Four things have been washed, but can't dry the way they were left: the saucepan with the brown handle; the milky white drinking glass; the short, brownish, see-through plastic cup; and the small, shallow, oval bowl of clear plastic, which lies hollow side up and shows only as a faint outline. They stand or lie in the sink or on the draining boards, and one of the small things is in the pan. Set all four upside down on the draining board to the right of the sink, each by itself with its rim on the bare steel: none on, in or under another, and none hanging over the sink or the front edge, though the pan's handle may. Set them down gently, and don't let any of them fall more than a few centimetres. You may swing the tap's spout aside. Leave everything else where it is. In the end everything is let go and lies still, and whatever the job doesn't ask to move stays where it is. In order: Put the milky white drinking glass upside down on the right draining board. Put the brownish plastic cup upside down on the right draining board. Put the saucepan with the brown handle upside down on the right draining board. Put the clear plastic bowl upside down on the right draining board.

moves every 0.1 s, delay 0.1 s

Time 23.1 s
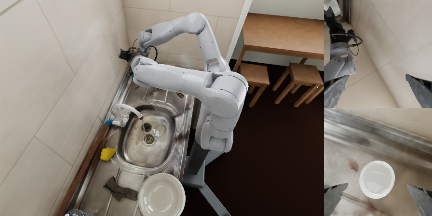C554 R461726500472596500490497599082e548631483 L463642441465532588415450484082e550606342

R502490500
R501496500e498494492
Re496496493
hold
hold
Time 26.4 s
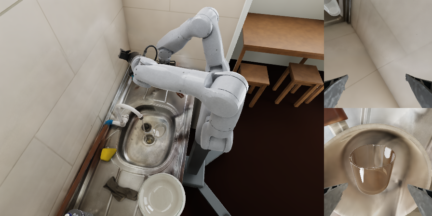C554 R507740498499598520400499502082e549614455 L463642441465532588415450484082e550606342

R508529503498502498500e484514514
R503508500
hold
hold
hold
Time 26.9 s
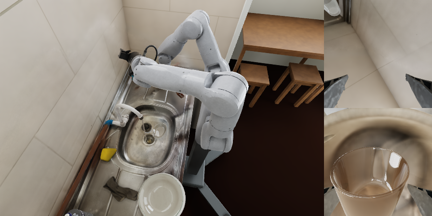C554 R508747499501598519400501503082e542620460 L463642441465532588415450484082e550606342

R501501500500500500460
R501501500500500500460
R500500500500500500460
R500500501500500500460
R500500501500500500460
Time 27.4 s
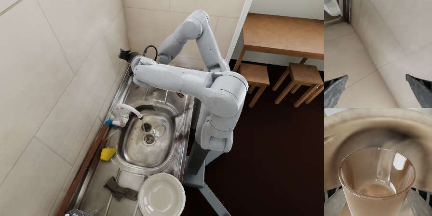C554 R508747498501598519400500503067e543619460 L463642441465532588415450484082e550606342

R500500500500500500460
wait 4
R499484500e508493495
R499455500e526480484
R497446501e531478481
R495468502e519488488
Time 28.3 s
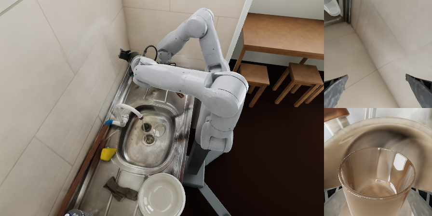C554 R509734498503598518400502503067e548616457 L463642441465532588415450484082e550606342

R496490501
R499499500
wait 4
R498499501e500500499
R497497504502498501490e502499499
R494494508504496503490e505498500
